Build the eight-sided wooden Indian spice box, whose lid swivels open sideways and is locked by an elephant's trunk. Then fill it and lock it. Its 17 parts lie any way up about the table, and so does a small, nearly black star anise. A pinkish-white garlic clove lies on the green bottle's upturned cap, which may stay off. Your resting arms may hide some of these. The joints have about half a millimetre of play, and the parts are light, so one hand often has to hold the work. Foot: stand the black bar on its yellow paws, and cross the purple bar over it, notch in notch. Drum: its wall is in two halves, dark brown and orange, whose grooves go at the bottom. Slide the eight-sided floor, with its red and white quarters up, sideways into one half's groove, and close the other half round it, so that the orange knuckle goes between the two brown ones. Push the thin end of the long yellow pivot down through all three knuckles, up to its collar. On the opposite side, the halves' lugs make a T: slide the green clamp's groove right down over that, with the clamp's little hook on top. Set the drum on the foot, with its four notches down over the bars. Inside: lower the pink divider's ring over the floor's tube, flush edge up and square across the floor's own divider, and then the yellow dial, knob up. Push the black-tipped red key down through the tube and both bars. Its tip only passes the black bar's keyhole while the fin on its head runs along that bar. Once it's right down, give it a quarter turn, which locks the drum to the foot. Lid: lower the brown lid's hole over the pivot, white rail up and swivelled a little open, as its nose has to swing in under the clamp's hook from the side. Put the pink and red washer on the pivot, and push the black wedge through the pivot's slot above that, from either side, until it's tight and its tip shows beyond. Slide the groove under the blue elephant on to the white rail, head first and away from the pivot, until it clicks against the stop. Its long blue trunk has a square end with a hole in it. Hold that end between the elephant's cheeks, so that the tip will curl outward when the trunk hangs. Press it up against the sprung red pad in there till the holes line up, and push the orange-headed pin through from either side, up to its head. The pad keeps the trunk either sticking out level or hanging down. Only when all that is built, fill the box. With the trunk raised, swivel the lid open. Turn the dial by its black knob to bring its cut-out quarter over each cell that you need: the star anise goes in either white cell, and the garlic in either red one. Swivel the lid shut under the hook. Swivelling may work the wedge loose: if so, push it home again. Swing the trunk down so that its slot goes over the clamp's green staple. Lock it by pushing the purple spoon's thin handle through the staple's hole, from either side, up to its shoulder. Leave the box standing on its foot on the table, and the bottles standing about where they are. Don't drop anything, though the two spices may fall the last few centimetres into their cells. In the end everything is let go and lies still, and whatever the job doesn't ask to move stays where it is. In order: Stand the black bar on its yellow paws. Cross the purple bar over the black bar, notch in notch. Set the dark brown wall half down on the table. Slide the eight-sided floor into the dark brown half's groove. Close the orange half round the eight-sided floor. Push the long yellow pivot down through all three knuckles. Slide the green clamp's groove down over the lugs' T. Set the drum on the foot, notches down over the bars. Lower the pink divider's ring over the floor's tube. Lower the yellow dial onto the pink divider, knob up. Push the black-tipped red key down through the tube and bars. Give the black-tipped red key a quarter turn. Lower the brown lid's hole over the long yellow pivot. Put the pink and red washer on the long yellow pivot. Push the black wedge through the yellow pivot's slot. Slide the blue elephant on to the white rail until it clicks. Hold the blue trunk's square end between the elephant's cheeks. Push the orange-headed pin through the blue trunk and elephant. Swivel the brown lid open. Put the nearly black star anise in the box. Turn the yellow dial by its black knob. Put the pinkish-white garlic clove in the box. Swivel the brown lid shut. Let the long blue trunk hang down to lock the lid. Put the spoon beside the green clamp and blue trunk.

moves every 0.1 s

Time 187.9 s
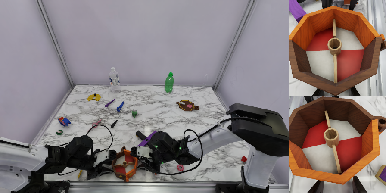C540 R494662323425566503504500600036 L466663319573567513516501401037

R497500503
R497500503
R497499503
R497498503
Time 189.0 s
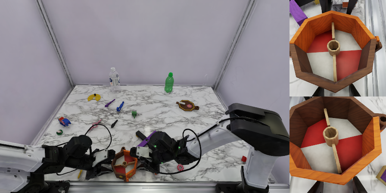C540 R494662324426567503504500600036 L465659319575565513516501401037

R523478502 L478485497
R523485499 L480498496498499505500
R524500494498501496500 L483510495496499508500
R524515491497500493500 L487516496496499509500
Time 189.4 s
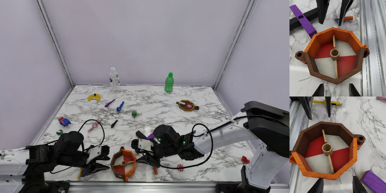C540 R493652326421560506505496600036 L463653319578561514515503401037

R524522490496500491500 L489517497496499508500
R523521490496500492500 L491513499498499506500
R522519491496500492500 L493510500498499504500
R519516492497500493500 L494508501499499504500
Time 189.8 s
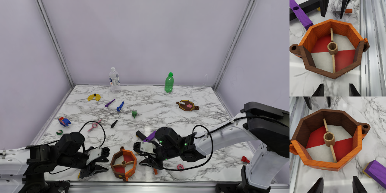C540 R497656325424565505505498600036 L462655318576564512515501401037

R512507495498500496500 L495506501499499503500
R504500498 L497504501
R501498500 L498502501
hold
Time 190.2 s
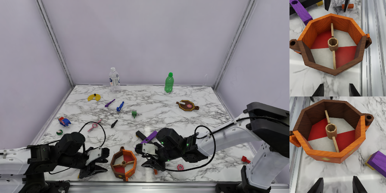C540 R499657324425566505505499600036 L461656318574566512516501401037

hold
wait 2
L497502500495495503500
L495504499490490505500
L492505500485484508500
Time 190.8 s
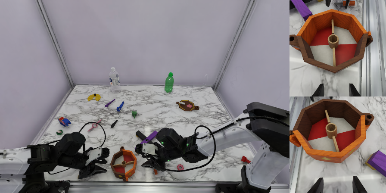C540 R499657324426567505505499600036 L460657318572568512519497402037

L491504501483480510500
L490504501483478511500
L487505500483477512500
L484506498483476513500
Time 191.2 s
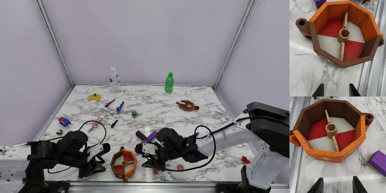C540 R499657324425567504505499600036 L457657318564576514538485409037

L483505498484476513500
L481504498485475514500
L480504498486474514500
L478503498487474514500
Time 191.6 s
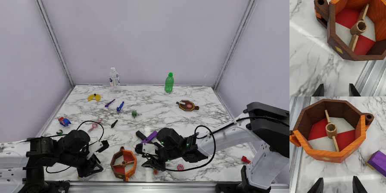C540 R499657324425567504505499600036 L453658318552584514558477422037

L477502498488473514500
L476501498489473515500
L475499498490472515500
L473498498492472515500
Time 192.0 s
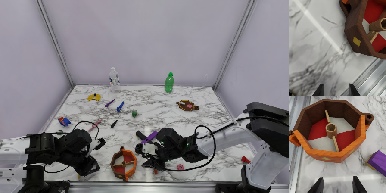C540 R499657324425567504505499600036 L448657317539591515577477441037

L471497498493471515500
L470495498495471516500
L469493498496472516500
L475495499498479513500
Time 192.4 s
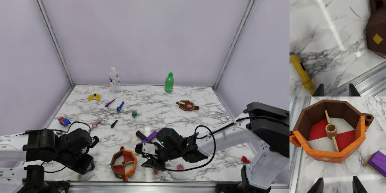C540 R499657324425566504505499600036 L443655317525595516591483462037

L475495499499481512500
L477496499500482511500
L479494500501484510500
L481494500501486510500
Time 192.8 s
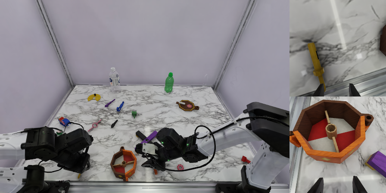C540 R499657324425566504505499600036 L438654316516597517597489477037

L481497501502487509500
L482500502502488509500
L482502502502488509500
L483503503503489509500
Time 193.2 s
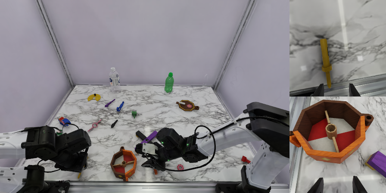C540 R499657324425566504505499600036 L435654316509598518599493487037

L487501503503492507500
L489500502503494506500
L491499502503497505500
L492499502503498505500
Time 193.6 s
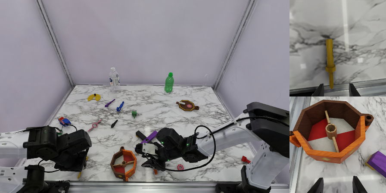C540 R499657324425566504505499600036 L434654317506598519600495492037

L493499501503499504500
L493499501502499504500
L494499501502499504500
L496499501501499503500
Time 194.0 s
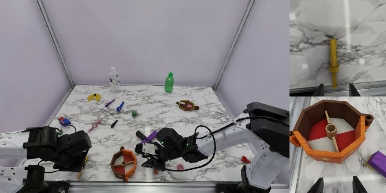C540 R499657324425566504505499600036 L433654317503598520600498493037

L498499501
hold
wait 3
L501508502
L500515503499500501500
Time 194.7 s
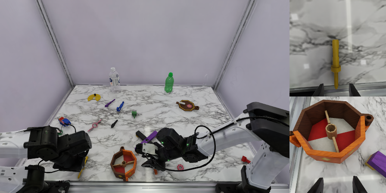C540 R499657324425566504505499600036 L432654317502598521600500494037

L500520504
L498522503
L496522503
L497519502
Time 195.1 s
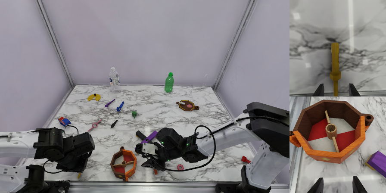C540 R499657324425566504505499600036 L433658318499598520600502494037

L497518502
L497517502
L496518501
L496518501
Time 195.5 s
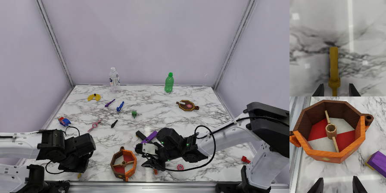C540 R499657324425566504505499600036 L433661319500598520600502494037

L496515500
L495512500
L495510499
L494509498
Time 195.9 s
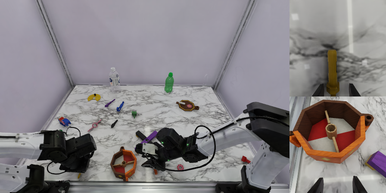C540 R499657324425566504505499600036 L433662319500598520600501494037

L494509497
L493509497
L494508498
L497504499
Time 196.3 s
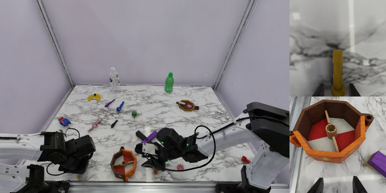C540 R499657324425566504505499600036 L431664319499598520600503494037

hold
L502500499
hold
hold
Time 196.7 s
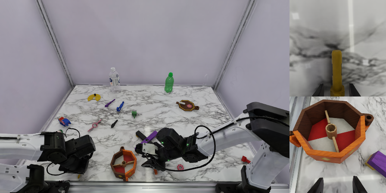C540 R499657324425566504505499600036 L432665319500598519600502493037

hold
L500500499500500501473
L500500499500500501473
L500500500500500501484
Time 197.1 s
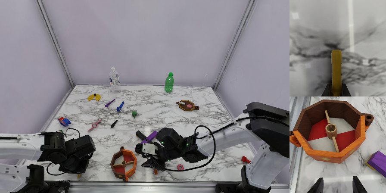C540 R499657324425566504505499600036 L432665319500598519600502493017

L500500500500500500493
L500500500500500500493
L500499500500500500493
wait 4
R498486501499500499490 L504485504502500500490
R496472503498500499490 L507470508505501500490
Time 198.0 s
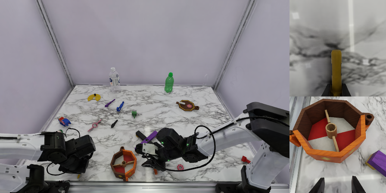C540 R500658324426568504505500600030 L432664319499598519600502493017

R490464510493499497493 L517464517511501501490
R480453518490498499500 L525463527517501500490
R478457519489498499500 L523472528517500502490
R485466516486497496500 L523475530519498502490
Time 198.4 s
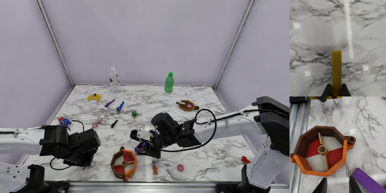C540 R493644331425566501507506600026 L439655324500595530600503491017

R491478511482496492500 L527474532521498501490
R495484508482496491500 L528474530521498499490
R497477511481496493500 L534469531523498496490
R499471510480496494500 L537468532524498495490
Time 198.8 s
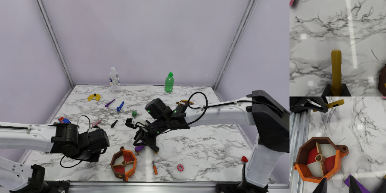C540 R490639338429570490507520598026 L446651330497590544599508491017

R500471508480496495500 L536470529522498495490
R503467509480497496500 L539468528523498494490
R507467506478496496500 L540466527524497493490
R507468503479496496500 L539467524523497493490
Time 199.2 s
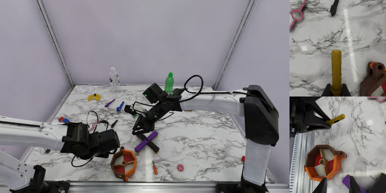C540 R488629346430569480508536593026 L456645336498581558599508491017

R509465504478497498500 L541465522524497492490
R512463502477498498500 L541464521524497491490
R513465500479498499500 L538465518523497491490
R508471496481498500500 L539464516523496490490
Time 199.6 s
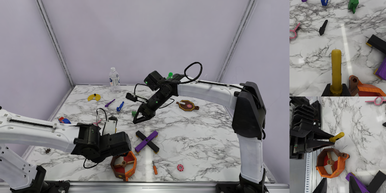C540 R490620352430565470509550586026 L467640340502570571599506492017

R504479490483498500500 L537464513523496490490
R500485486485497500500 L536465511521496490490
R499488487488498500500 L527470510518496491490
R500488489491498500500 L522472509516496491490
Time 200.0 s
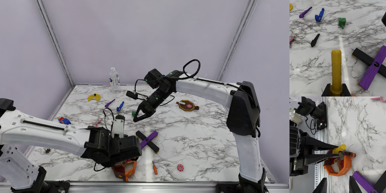C540 R490618351430562463509558581026 L476635341504560580600503493017

R501488491493499500500 L519473507515497491490
R500488493495499501500 L520474505514497491490
R500489493496499501500 L519475504512498492490
R500489494496499501500 L517477504511497492490
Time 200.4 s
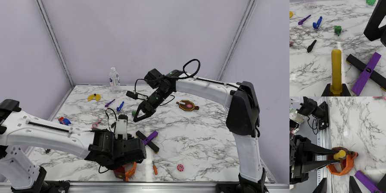C540 R490617351431561462509560579026 L480632341506553585600500493017

R500490495497499501500 L514478504511497493490
R500492496 L513479504510497493490
R500498497 L513479503510498493490
R500501498 L513479503509498493490
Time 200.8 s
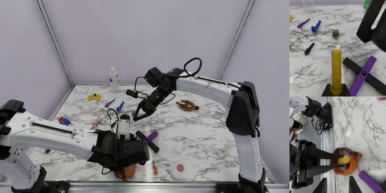C540 R490615350430559460508562578026 L483631341506549587600499494017

L510480503508498493490
L508482503507498494490
L506483503507498495490
L506484503506498495490
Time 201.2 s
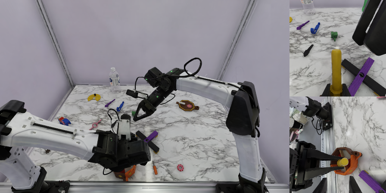C540 R490615349430559460508562578026 L484630341506548588600498494017

L506485503506498495490
L506485503506498495490
L505486503505498495490
L503491502503499497490
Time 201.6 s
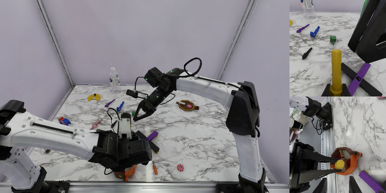C540 R490615349430559460508562578026 L485627342507544590600494495017

L501496501
hold
hold
hold
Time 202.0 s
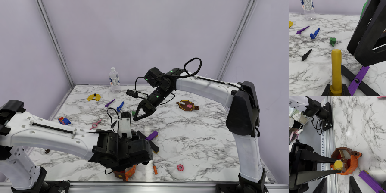C540 R490615350430559460508562578026 L485626342507542590600493495017

hold
R495505498500500499500
R490508496
R488511496499500499500
R487511494
R490509495
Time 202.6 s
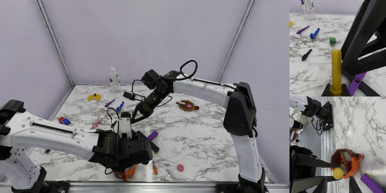C540 R487617348431559458507563577026 L485626342507542590600493495017

R492508497
R493509497
R494512497
R494514496
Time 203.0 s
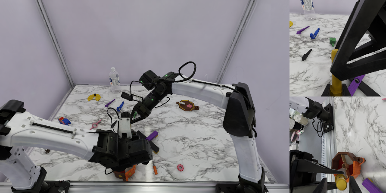C540 R484617347430558458506563577026 L485626342507542590600493495017

R496514497
R498512498500501497500
R500510500500501497500
R501509500500501497500
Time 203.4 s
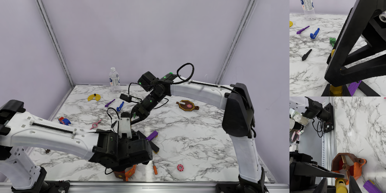C540 R483619346430558458506564577026 L485626342507542590600493495017

R501509500
R502508500
R502507500
R501506500
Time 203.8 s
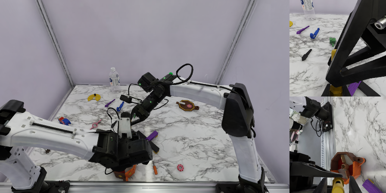C540 R484620346431559458508564577026 L485626342507543590600493495017

R501503500
hold
hold
R500500500500500500480
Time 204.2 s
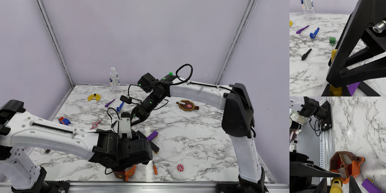C540 R484621346431560459508563577022 L486626342507543590600493495017

R500500500500500500480
R500500500500500500489
R500499499500500501495
R500499499500500501495
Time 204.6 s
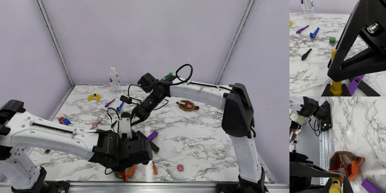C540 R484621347431560459509563577011 L486626342507543590600494495017

R500499499500500501495
hold
R500498500
R500498500
R500498500 L500498501
R500498500
R500498500
R500498500
R500498500
R501498500 L500498500
R501498500
R500498500 L500498500
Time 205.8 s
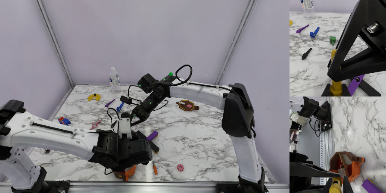C540 R484621346431559459509564577011 L485627342507544590600494495017

R500498500 L500498501
R501498500 L500498501
R501498500 L500498501501500500519
R500498500 L500498500501500500519
R500498500 L500498500501500499517
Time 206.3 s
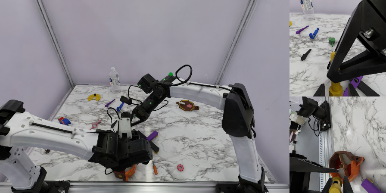C540 R484622347431560459509563577011 L486626342508542590600493495035

R500496500
R500496499 L498503500
R500496500 L498504499
R500496500 L498504499
R500496500 L498504498
R500496499 L497502493
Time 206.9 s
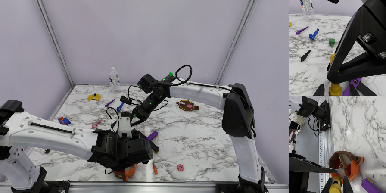C540 R484622347431560459510563577011 L486625342508542590600492495035

R500496500 L497499488
R500496499 L496495481
R500496499 L496489477
R496497497507496502490 L486493476501501502500
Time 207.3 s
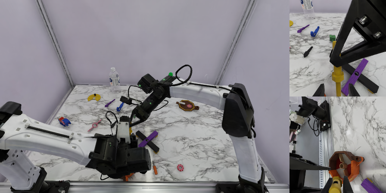C540 R484622346431560459509563577011 L485625336509543590600495493035

R493497495514493503490 L476498477502504502500
R492497495514493503490 L474502485502503503500
R491497495517494503490 L469512489503504504500
R490497498519494504490 L473518490504504504500
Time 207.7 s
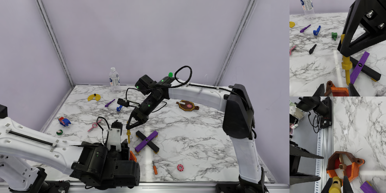C540 R482622343433562460502555583011 L477627330512541590599499487035

R490497501520495504490 L473526489504505504500
R489498502521494504490 L475528490503506503500
R489501502521494504490 L478528491503506500500
R489503503521495504490 L479527494503505500500
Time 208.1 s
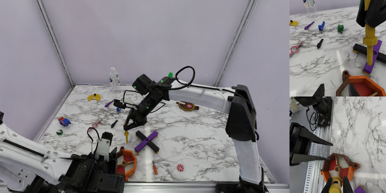C540 R480620341433566465493541591011 L466637327515540590598506481035

R488503503522494504490 L480528494503505500500
R487504502524494504490 L479528495503505500500
R489506502521495503490 L482523497503504500500
R488510502522494503490 L491513498502503498500
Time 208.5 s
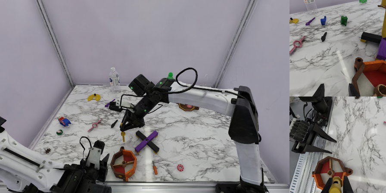C540 R477619339432568473484523596011 L458646326519538590597510476035

R488512502524493504490 L501503499501501497500
R488520504522495503490 L505499500501500497500
R489527504519496503490 L503498500
R492529507514499502490 L502499500
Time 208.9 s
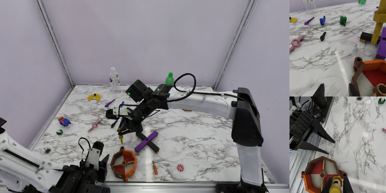C540 R474624337433571479476507597011 L458646326520537591597507475035

R494529510510501502490
R495519510507502502490
R494515509505502503490
R495514508504502502490
